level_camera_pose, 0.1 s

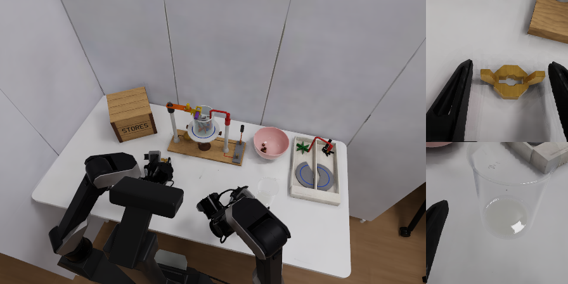R 150 868 391, 72 29 63, 66 0 -75, 97. L -216 943 598, -4 37 93, 100 -1 5, 63. Camera 965, 0 81 59, 100 0 0
R537717348572529563566500425097 L446736400496537593600499505063

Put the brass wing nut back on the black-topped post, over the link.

R537717348572529563566500425098 L446736400496538592600500505023
